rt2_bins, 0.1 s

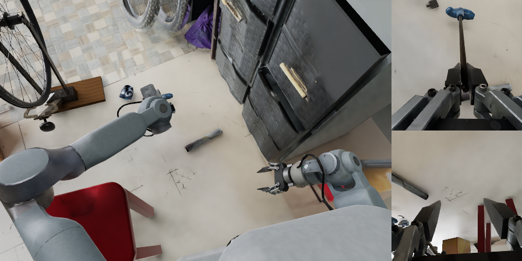R 256 -183 242, 16 52 -84, -96 29 -1, 59. L 597 98 239, 44 -8 -89, 16 -97 17, 8. Camera 114 81 1194, 37 -8 -93, -21 -98 0

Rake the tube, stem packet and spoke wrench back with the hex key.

0 128 128 128 128 128 128 105 132 134 128 129 127 129 255
